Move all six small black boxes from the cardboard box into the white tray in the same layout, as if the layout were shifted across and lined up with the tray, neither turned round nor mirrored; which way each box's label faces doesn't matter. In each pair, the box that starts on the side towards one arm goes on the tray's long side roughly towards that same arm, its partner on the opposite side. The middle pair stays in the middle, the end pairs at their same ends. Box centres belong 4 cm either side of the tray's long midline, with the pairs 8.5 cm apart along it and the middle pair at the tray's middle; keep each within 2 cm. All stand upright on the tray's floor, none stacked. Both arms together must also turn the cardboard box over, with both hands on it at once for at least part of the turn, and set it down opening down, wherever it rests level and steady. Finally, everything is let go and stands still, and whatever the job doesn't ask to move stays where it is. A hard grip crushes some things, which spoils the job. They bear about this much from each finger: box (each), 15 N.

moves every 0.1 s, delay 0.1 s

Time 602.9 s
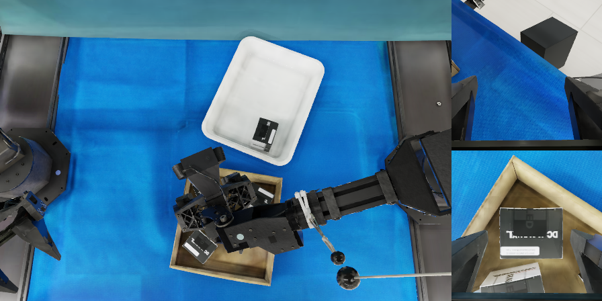C575 R489680277479587545592501540067 L426639237553555436423501437071

R502513501
R504514501
R504515501
R504514501
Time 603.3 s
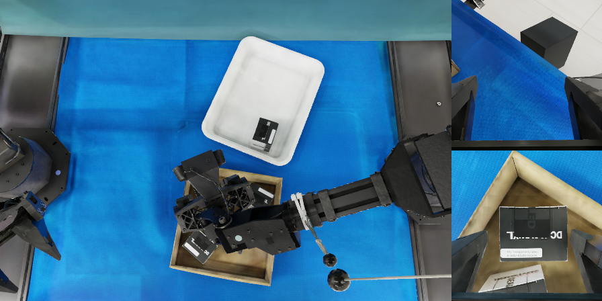C575 R489684276479587545592501540068 L426639237553555436423501437071

R504514501
R504514501
R503513502500500499495
R503512501500500499495
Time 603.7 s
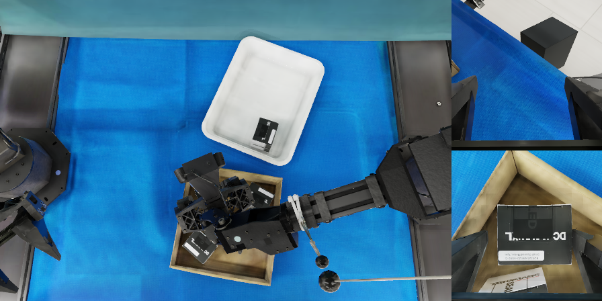C575 R489687276479587545592501540067 L426639237553555436423501437071

R503508502500500499492
R504506502500500499492
R504505502500500499492
R504504502501500498492
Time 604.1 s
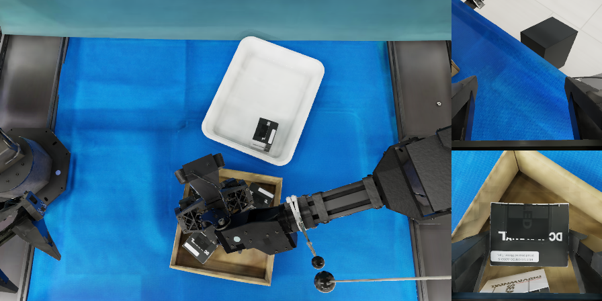C575 R488689276479587545592502540058 L426639237553555436423501437071

R504504502501500498492
R504504502500500498495
R503504502500500499506
R503504502
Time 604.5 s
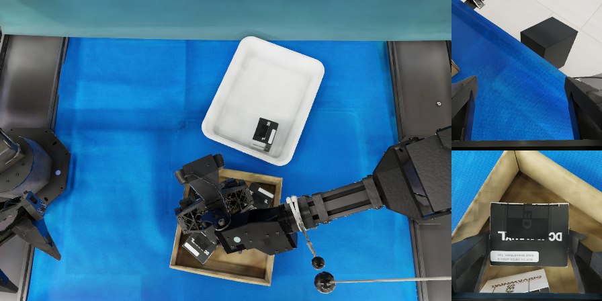C575 R488689276478587545592502540058 L426639237553555436423501437071

R503503502
R503503502
R503503501
R503503501
R503503502
R503503501
R503503502
R503503501
R503503502
R503503502
R503503501
R500490501
R497477501
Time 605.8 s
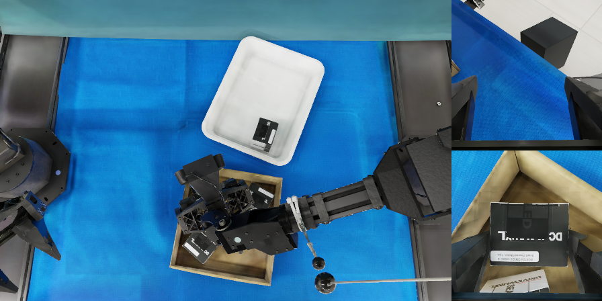C575 R489689276478586545591501540058 L426639237553555436423501437071

R496458501
R491439500
R495424505499498504500
R501417510499496504500
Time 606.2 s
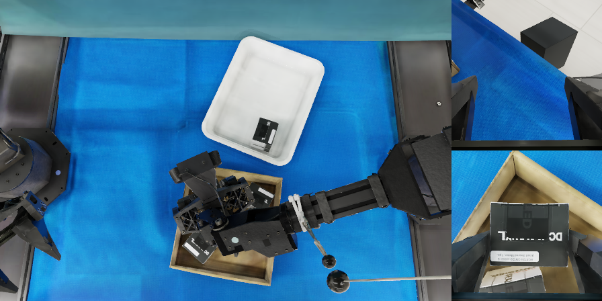C575 R489676276482587546591496542058 L426639237553555436423501437071

R513438533499492504500
R522462554498488504500
R526485568498486503500
R527496572499486503500
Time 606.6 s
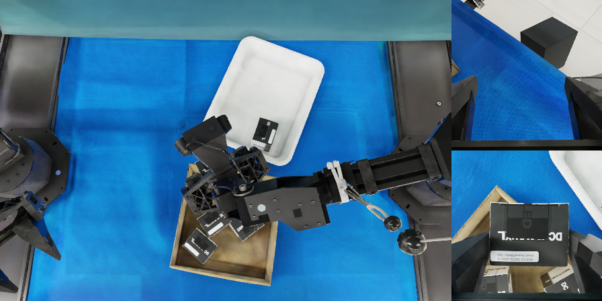C575 R496663291475588542583497555058 L426639237553555436423501437071

R527501569499486503500
R526503566499485503500
R526503566499485503500
R525503566499485503500
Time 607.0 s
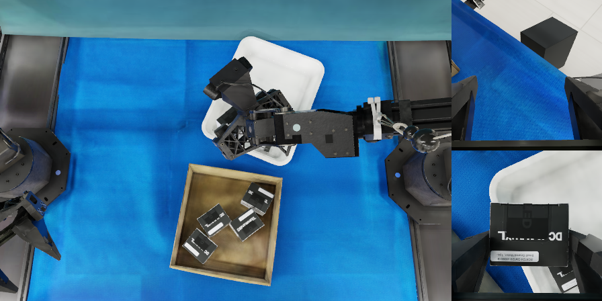C575 R506666315468588535570497571058 L426639237553555436423501437071

R525502566499485504500
R525501567499486504500
R524499565499487504500
R524497564499488504500
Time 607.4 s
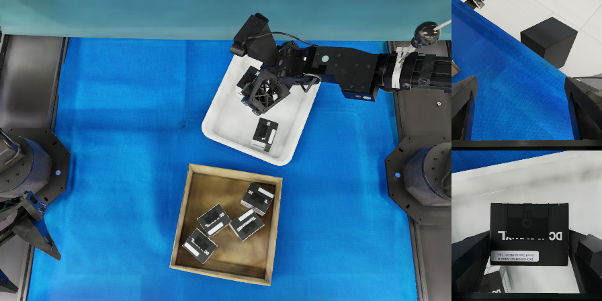C575 R517669338462589527552497585058 L426639237553555436423501437071

R519505554499490504500
R515515547498491504500
R506525530498494504500
R499529518499497504500
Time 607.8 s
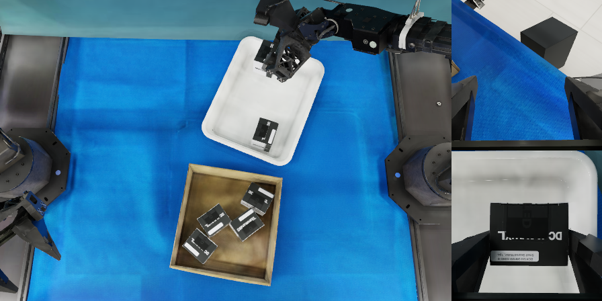C575 R525675354458589519539499592058 L426639237553555436423501437071

R495529508500500503500
R496528503
R497522502
R498516502
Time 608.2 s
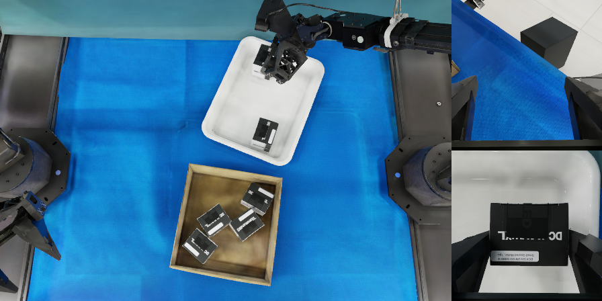C575 R524685356456588519538499592058 L426639237553555436423501437071

R498509502
R498505502
R498502502500501502514
R498500502500501502511
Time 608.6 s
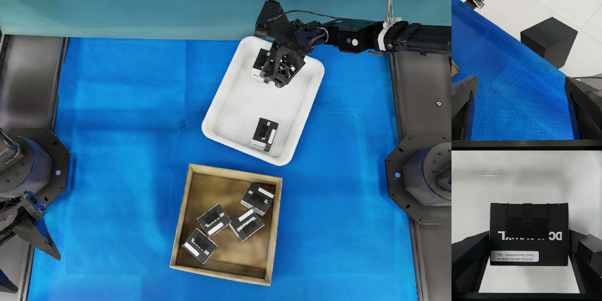C575 R524688356456588519538499592061 L426639237553555436423501437071

R498498502500501501507
R499499502
R499500502
R498498502
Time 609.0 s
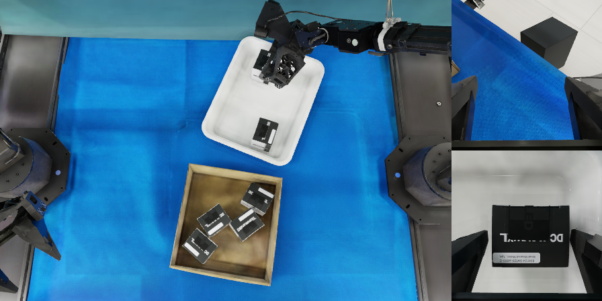C575 R524688355456588519539500592067 L426639237553555436423501437071

R498499501
R499498502
R498498501
R498498501
R498498501
R499499502
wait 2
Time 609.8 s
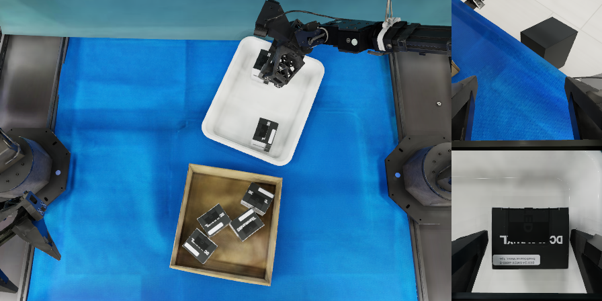C575 R523688356455587519539500592067 L426639237553555436423501437071

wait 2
R498489501
R496477503
R495467492500498500500
R495459482
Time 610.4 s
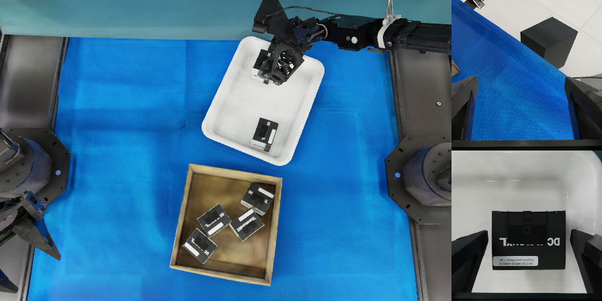C575 R523684356457588518539501592067 L426639237553555436423501437071

R494467457500490498500
R492478436499482495500
R492489423498478492500
R494494422498477491500
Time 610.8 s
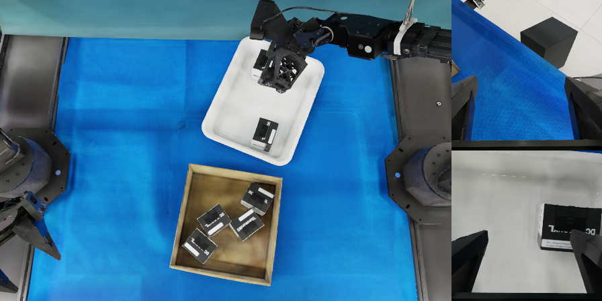C575 R520675339458590510524500597067 L426639237553555436423501437071

R494497423499478490500
R495499425499478490500
R494499424500478490500
R493499426501478491500
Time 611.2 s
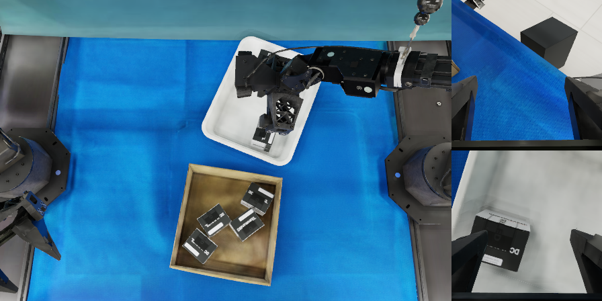C575 R517675313469595499498500600067 L426639237553555436423501437071

R492497428502477492500
R491498428502477491500
R491500430502478491500
R492501430503479491500
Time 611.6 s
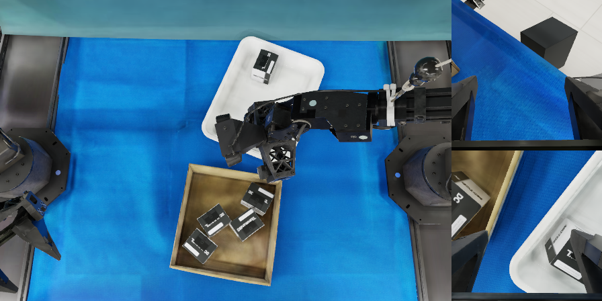C575 R513674287480598494471500596067 L426639237553555436423501437071

R493505438503481492500
R493507444503483493500
R495510454503486494500
R496511462503488496500
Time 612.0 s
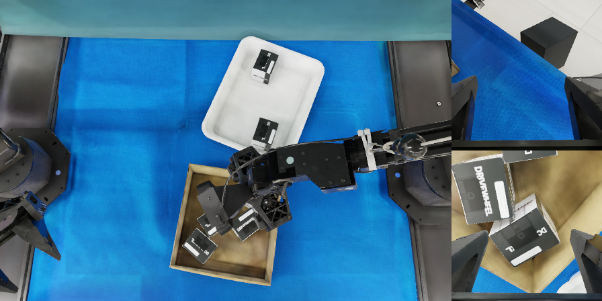C575 R511676267490599494451500587067 L426639237553555436423501437071

R497510471502490497500
R497509478502492497500
R498505487501495498500
R500501493
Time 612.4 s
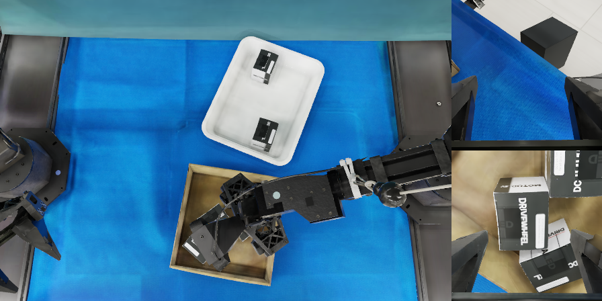C575 R509680259494600496443500583067 L426639237553555436423501437071

R500499497
R500499498
R501499498
R501499498
R500499499
R500499498
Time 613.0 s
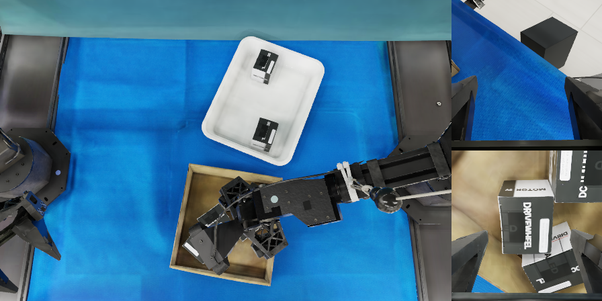C575 R509680259494600496443500582067 L426639237553555436423501437071

hold
hold
hold
hold
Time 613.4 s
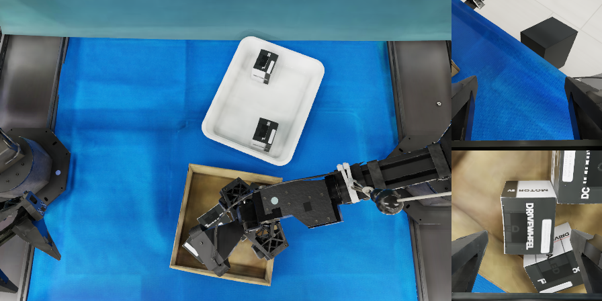C575 R509680258494600496442500582067 L426639237553555436423501437071

hold
R500508500500501500500
R502516500501502499500
R503519500
R505520501
R505519501
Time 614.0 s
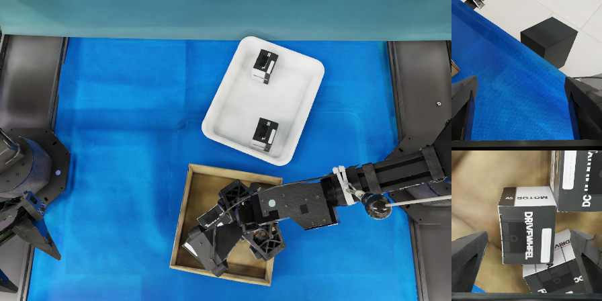C575 R509684258494600496443499582067 L426639237553555436423501437071

R505519501
R505518501500501498495
R505519501500501498495
R504516501500501498492
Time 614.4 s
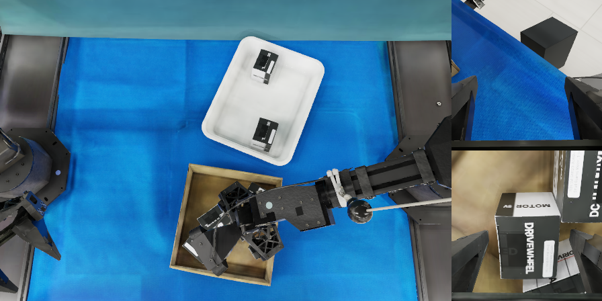C575 R509689258494600496443500582064 L426639237553555436423501437071

R503514501500500498492
R504510501500500499492
R504508502500500499492
R503501501500500499492
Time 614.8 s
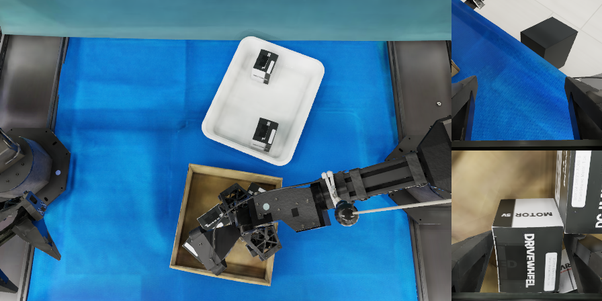C575 R508691258494600496443500582054 L426639237553555436422501437071

R503496502500501500492
R503497502500501500492
R502496501500501501492
R502496501500501501495
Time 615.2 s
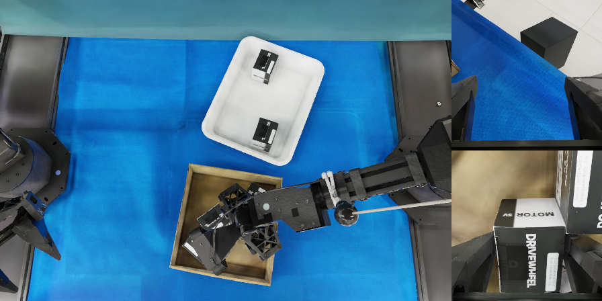C575 R509691258494600496443500582048 L426639237553555436422501437071

R502497501500500500495
R503497501500500500506
R502496501
R502498501
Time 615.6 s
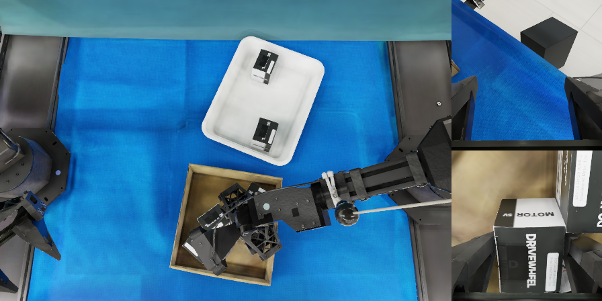C575 R509691258494600496443500582048 L426639237553555436422501437071

R502499501
hold
hold
hold
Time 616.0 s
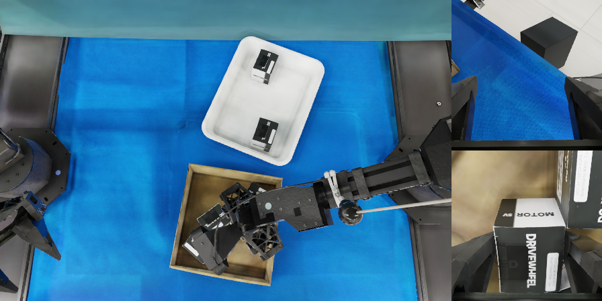C575 R509690258494600496443500582048 L426639237553555436423501437071

hold
R497486500
R494472499
R491453499
R490441499500501502500
R502444521500511502500
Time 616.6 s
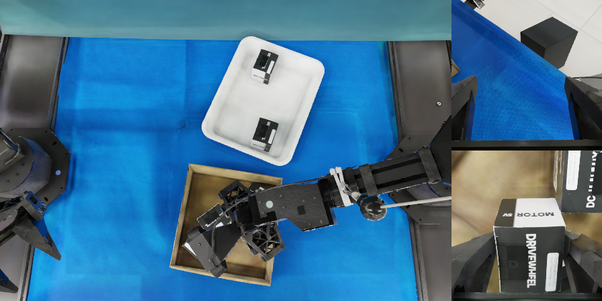C575 R509678258495600496443500582048 L426639237553555436423501437071

R512451542500520502500
R518473564500526501500
R522494575500527499500
R522506576500527499500
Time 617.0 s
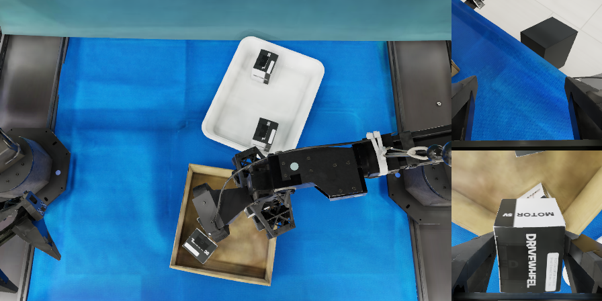C575 R514666276493600498467500594048 L426639237553555436423501437071

R520508575500527500500
R520509574500527500500
R520508575500527500500
R520508574500526499500
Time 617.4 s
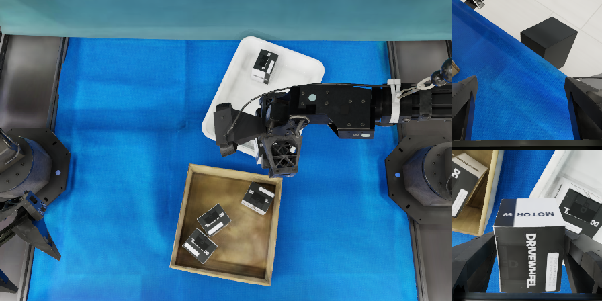C575 R522668302492600500499500600048 L426639237553555436423501437071

R519506572500526499500
R517512565500524499500
R515519558499522499500
R509533539499516499500
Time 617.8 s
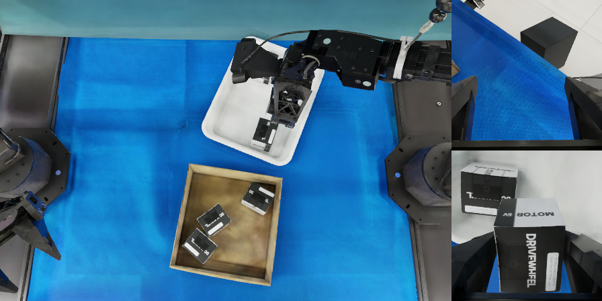C575 R529670325492600503529500596048 L426639237553555436423501437071

R505543522499512499500
R501545507499506499500
R501541502499503499500
R501533500
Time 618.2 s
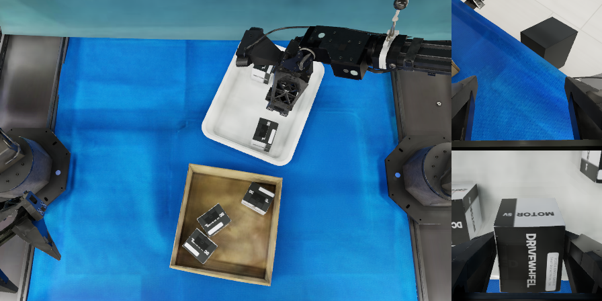C575 R530682331492600504538500593048 L426639237553555436423501437071

R501528501
R502521500
R502516500
R502512500499501498514
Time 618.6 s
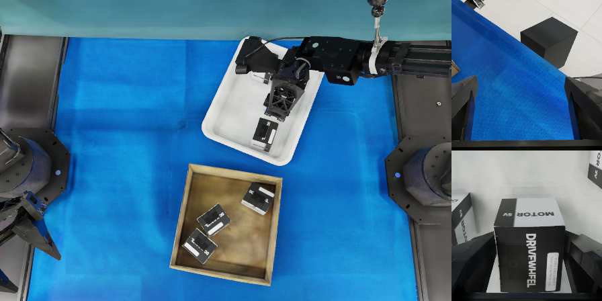C575 R530687331491600504538500592048 L426639237553555436423501437071

R502509501499501498514
R501508500499501498509
R502508501
R501508500
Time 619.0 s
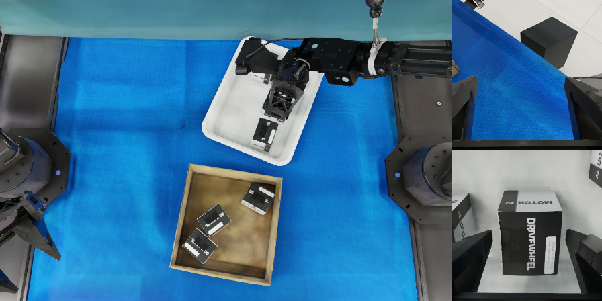C575 R530688330492600503539500592060 L426639237553555436422501437071

R501505501
R500502501
hold
hold
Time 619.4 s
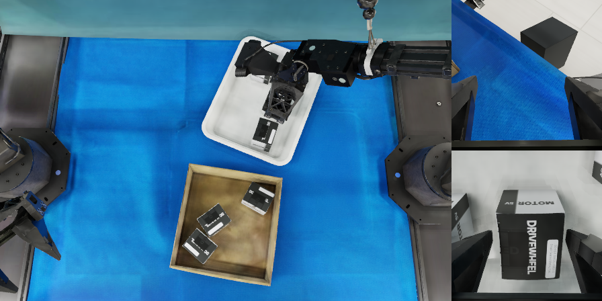C575 R530689330494600502539500592060 L426639237553555436423501437071

R499499501
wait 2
R497488502
R494477503
R493467493
R492460483
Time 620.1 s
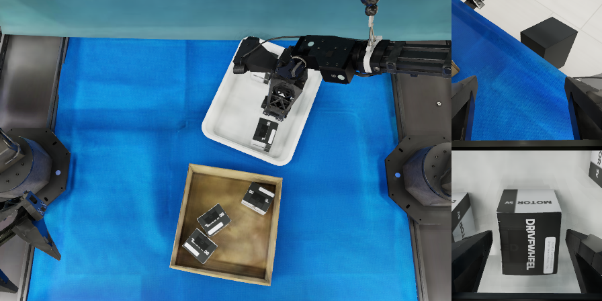C575 R530685331495600502540500592060 L426639237553555436423501437071

R490466459502500503500
R489476438502500504500
R489485426502499504500
R489491425501500503500
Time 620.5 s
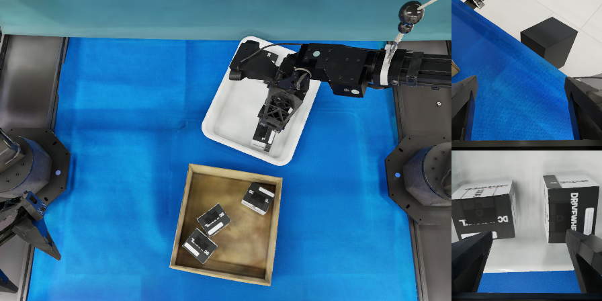C575 R525675314491600504544500590060 L426639237553555436423501437071

R489496429502500503500
R489498432502500503500
R491503438502500503500
R492506444502500503500
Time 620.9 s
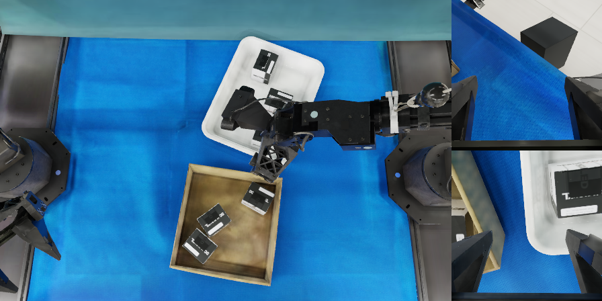C575 R521674290488599506547500589060 L426639237553555436423501437071

R493510454
R494513462501499501500
R494512471
R494509477501500502500
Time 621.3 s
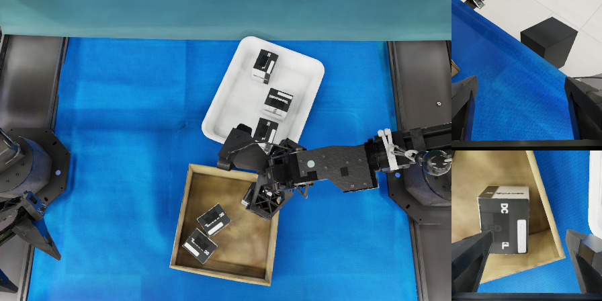C575 R519678277486599507548500588060 L426639237553555436423501437071

R497505486
R498502492
R499500496
R499500497
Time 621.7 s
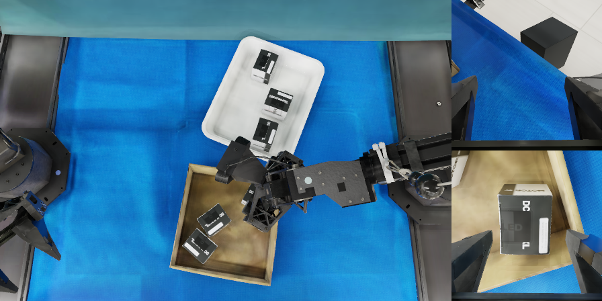C575 R518680274485599508549500587060 L426639237553555436423501437071

R499500497
R499500497
R500499497
R500499498
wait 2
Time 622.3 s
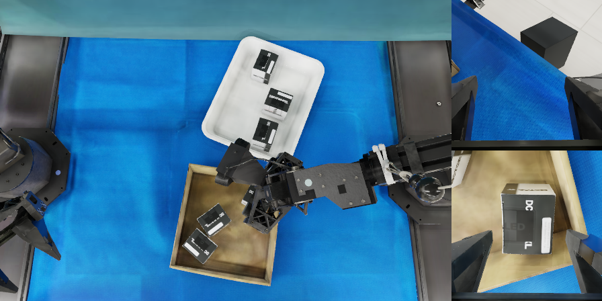C575 R518680273485599508548500588060 L426639237553555436423501437071

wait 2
R500503500
R500507500
R501509500
R503512500
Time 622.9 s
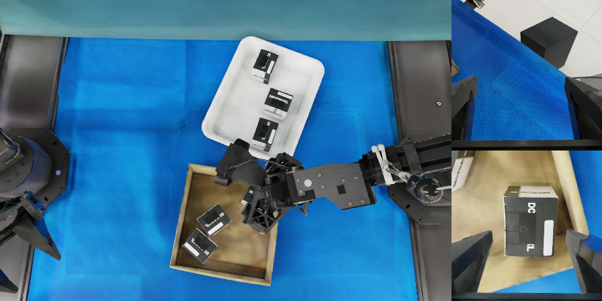C575 R517680273484598508548501588060 L426639237553555436423501437071

R504513501
R505515501
R505514501
R506515501
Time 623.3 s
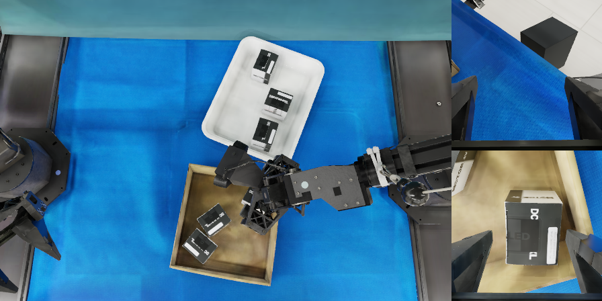C575 R516683273483598508548501588060 L426639237553555436423501437071

R505514501
R506514502
R505514501500501498495
R504513501500501498495
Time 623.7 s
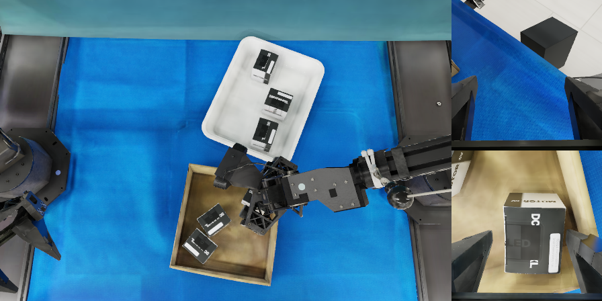C575 R516687273483598507548502588059 L426639237553555436423501437071

R504510501500501498492
R505507502501500498492
R506506502501500498492
R506505502500500498492
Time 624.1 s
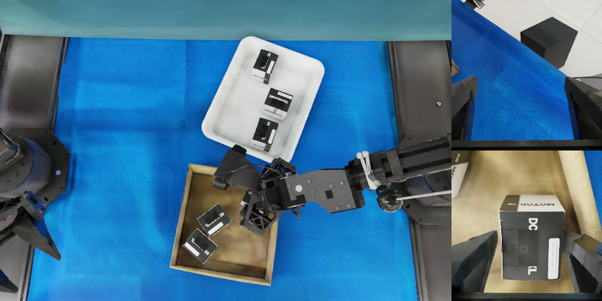C575 R516688273484598508548501588049 L426639237553555436423501437071

R505505501500500498492
R506505501500500498492
R505505501500500498495
R504504501500500498495
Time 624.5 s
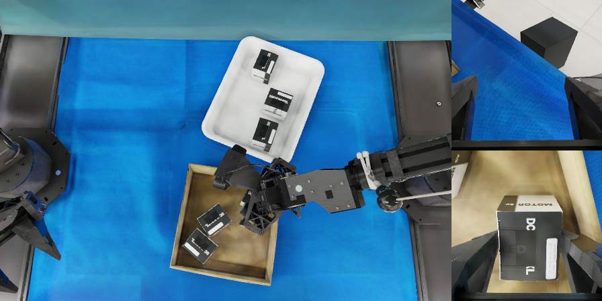C575 R516688273484598508548501588047 L426639237553555436423501437071

R504504501500500499506
R504504502
R504503501
R504503501
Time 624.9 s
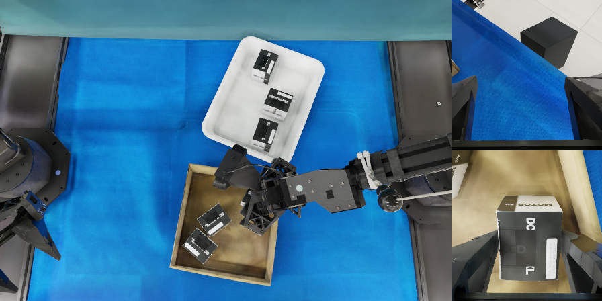C575 R516688273483598508548501588047 L426639237553555436423501437071

R504503501
R504503501
R504504501
R503503501
R504504501
R501490501
R497477500
R496457500
R491439500
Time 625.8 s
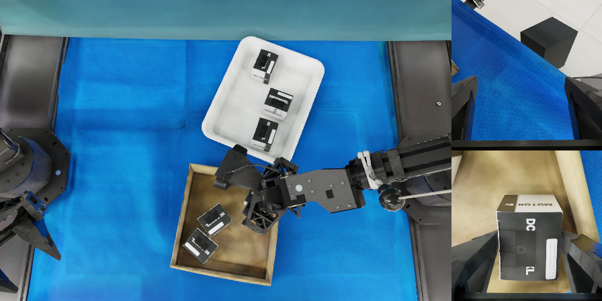C575 R518685273488599508548498588047 L426639237553555436423501437071

R494426506500500504500
R501423512499500503500
R510445536499499503500
R515470558499499504500
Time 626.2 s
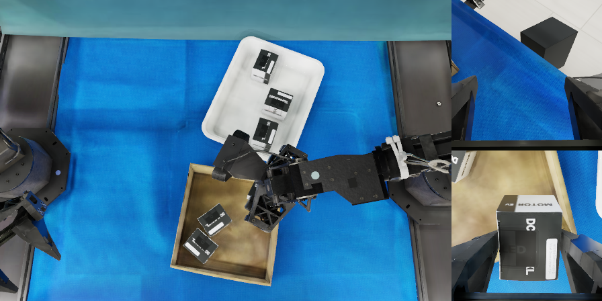C575 R519664276488599508545499589047 L426639237553555436423501437071

R518491572500500503500
R520502574
R519505572500500502500
R519506571500499502500
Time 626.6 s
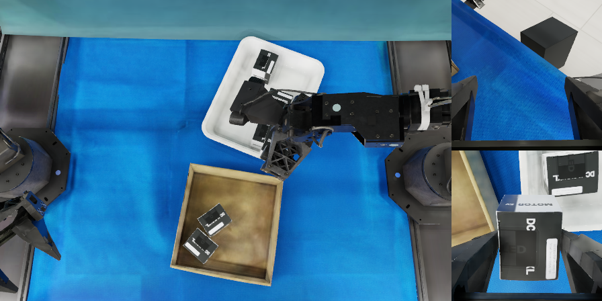C575 R526665301487599507544499590047 L426639237553555436423501437071

R519506571500499502500
R519506572500499503500
R519508570
R519510569500500501500
